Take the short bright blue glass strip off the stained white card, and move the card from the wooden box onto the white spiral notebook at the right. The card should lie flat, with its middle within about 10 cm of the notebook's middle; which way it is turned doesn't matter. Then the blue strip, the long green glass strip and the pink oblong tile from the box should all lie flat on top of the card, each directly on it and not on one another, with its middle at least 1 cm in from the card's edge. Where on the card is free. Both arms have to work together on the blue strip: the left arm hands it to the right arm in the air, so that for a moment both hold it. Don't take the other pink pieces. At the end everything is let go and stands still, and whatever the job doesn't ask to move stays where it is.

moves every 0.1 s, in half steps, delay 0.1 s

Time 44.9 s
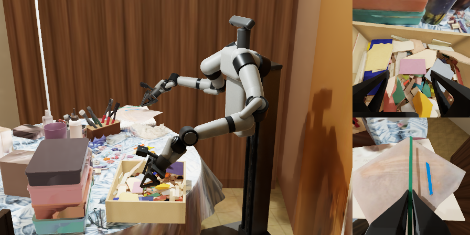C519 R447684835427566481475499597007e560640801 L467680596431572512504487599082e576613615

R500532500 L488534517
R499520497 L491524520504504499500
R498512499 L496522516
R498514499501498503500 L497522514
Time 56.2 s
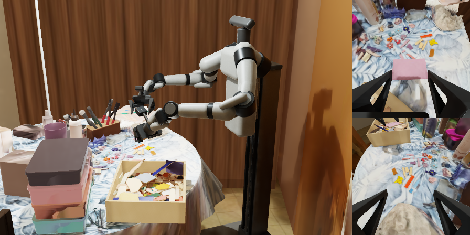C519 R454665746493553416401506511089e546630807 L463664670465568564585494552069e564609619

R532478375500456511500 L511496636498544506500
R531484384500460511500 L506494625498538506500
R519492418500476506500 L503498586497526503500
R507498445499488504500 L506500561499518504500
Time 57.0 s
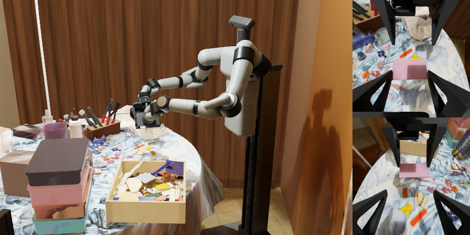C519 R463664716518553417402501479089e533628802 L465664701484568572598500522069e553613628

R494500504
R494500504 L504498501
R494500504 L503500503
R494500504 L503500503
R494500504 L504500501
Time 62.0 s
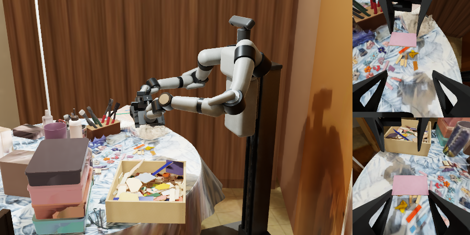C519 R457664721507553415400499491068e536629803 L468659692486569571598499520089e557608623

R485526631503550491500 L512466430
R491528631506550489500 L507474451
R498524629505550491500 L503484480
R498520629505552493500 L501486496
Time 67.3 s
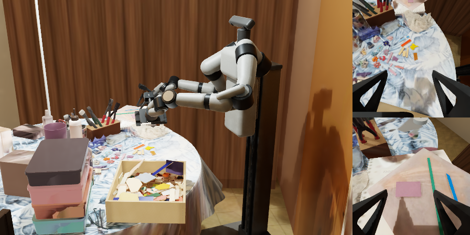C519 R445678817423561482476497597089e565645796 L470652679485569571598500521089e563602618

R520438497
R515460495
R510486495
R506496496
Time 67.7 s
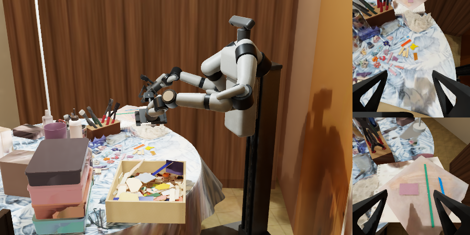C519 R448667817423561482476497597089e566643798 L470652679485569571598500521089e563602618

R505500493
R505500493
R505500493
R504500495
R504500495
hold
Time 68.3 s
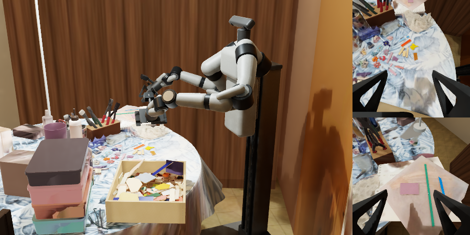C519 R448666817423561482475498597089e567643798 L470652679485569571598500521089e563602618

hold
hold
hold
hold
hold
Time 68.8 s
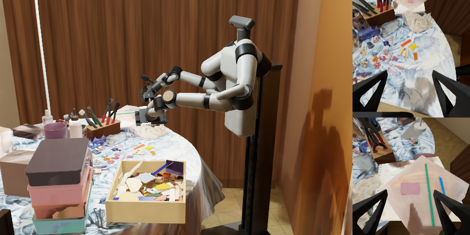C519 R448666817423561482475498597089e567643798 L470652679485569571598500521089e563602618

hold
hold
hold
hold
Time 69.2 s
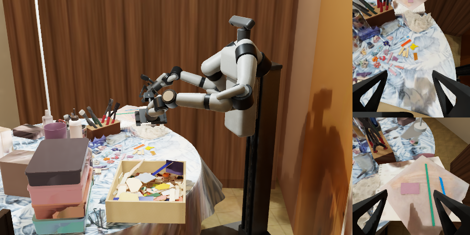C519 R448666817423561482475498597089e567643798 L470652679485569571598500521089e563602618

hold
hold
hold
hold
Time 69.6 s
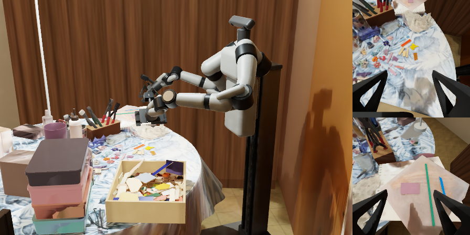C519 R448666817423561482475498597089e567643798 L470652679485569571598500521089e563602618

hold
hold
hold
hold
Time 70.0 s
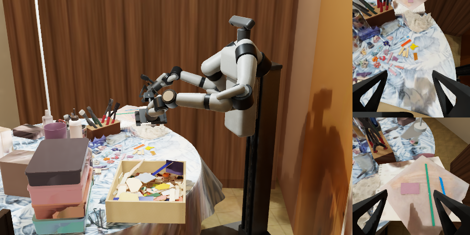C519 R448666817423561482475498597089e567643798 L470652679485569571598500521089e563602618

done
